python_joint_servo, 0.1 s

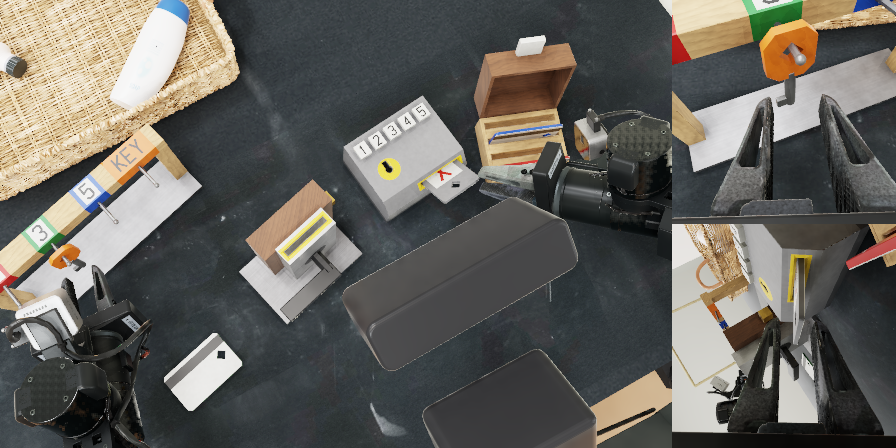R joints 22 72 -10 -54 12 91, 288 -184 88, 67 56 -49, -57 -4 -82, 23. L joints -6 82 -25 -61 4 3, 410 278 105, 91 -9 -40, -9 -100 2, 31. Camera 199 76 817, 18 -10 -98, -49 -87 0
right.servo_j([0.384, 1.265, -0.172, -0.936, 0.215, 1.583])
right.gripper.move(0.023)
left.servo_j([-0.102, 1.427, -0.430, -1.065, 0.061, 0.046])
left.gripper.move(0.031)

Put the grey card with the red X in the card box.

right.servo_j([0.399, 1.366, -0.186, -0.994, 0.203, 1.580])
right.gripper.move(0.024)
